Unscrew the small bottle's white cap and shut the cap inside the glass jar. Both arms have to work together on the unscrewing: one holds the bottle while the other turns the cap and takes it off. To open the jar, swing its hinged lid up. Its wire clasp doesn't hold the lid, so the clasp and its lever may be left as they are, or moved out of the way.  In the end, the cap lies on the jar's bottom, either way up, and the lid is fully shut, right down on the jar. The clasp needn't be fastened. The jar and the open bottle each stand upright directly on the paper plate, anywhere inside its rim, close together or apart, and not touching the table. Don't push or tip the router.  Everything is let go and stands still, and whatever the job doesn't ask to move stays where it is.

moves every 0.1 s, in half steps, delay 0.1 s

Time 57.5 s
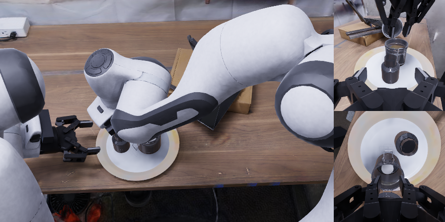C555 R480714388518597518439496579034e557592326 L449720383588538530533500405085e431591318

R520452491496498494500 L496502502
R522458493496498494500 L496504502
R520462495498498494500 L498504504
R522468495498496494500 L500504504
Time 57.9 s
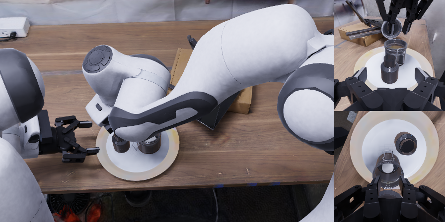C555 R480712388518597518439497579034e557592324 L449719383588537530533499405085e431591318

R522470495496496494500 L500504504
R522472495496496496500 L500504504
R522472495496498496500 L500504504
R520474497 L498502504
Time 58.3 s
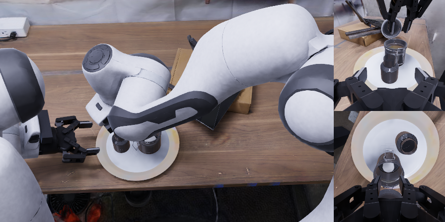C555 R481710387518597517439498579034e558591323 L449720383588538530532499405085e431592318

R514482497
R508492494
R504500494
R502506494
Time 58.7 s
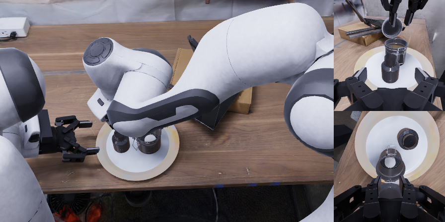C555 R482707387520597517438499579034e558590321 L449720383588538530532499405085e431592318

R502506498
R500504502
R498502504
R496500504
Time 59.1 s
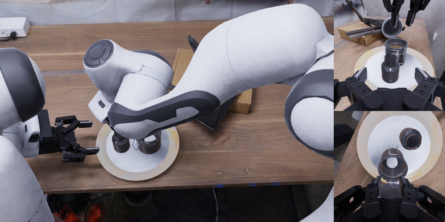C555 R483708387520597516438500579034e558589321 L449720383588538530532499405085e431592318

R494500502
R494500502
R494500502
R494500502
R494502502
R496502502
hold
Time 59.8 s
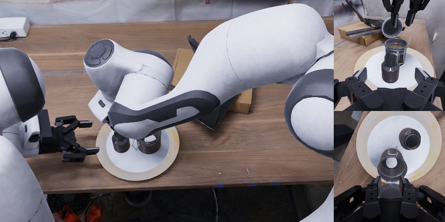C555 R483707387520597516438499579034e559589321 L449720383588538530532499405085e431592318

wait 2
R515464515491500512500
R533428530483500521500
R558426551483498523500
R577438568487498519500
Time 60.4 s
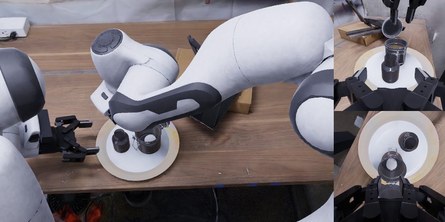C555 R485702390511599508439500579034e561588319 L449720383588538530532499405085e431592318

R581462564491498516500
R576492553489498514500
R572510549489496514500
R556516539491496512500
